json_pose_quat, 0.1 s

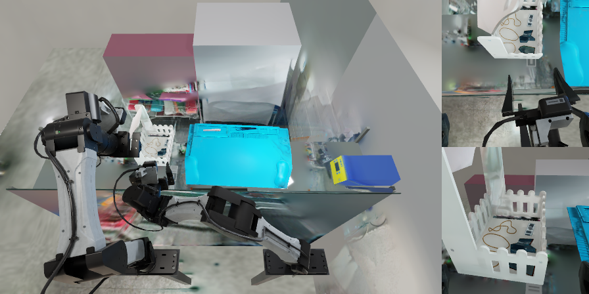R 307 249 103, 97 13 -19, 13 -99 -1, 98. L 269 289 303, 47 0 -88, -2 -100 -1, 98. Camera -104 0 886, 54 0 -84, 0 -100 0
{"right": {"position": [0.307, 0.249, 0.103], "rotation": [0.046, -0.770, -0.049, -0.634], "gripper": 0.098}, "left": {"position": [0.269, 0.289, 0.303], "rotation": [0.003, -0.971, 0.010, -0.240], "gripper": 0.098}}

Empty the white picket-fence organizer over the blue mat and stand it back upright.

{"right": {"position": [0.303, 0.277, 0.102], "rotation": [0.032, -0.754, -0.054, -0.654]}}
